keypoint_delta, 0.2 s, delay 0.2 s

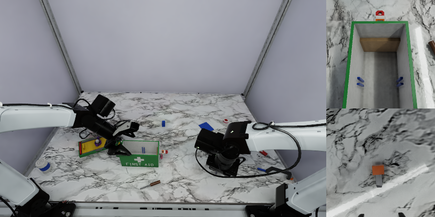R 226 580 322, 12 97 22, 89 -1 -46, 28. L -127 534 402, 70 71 -1, -3 1 -100, 87. Camera 643, 1 65 76, 100 -1 0

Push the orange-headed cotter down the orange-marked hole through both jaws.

R503526506493497502487500511 L500500500500500496500500505
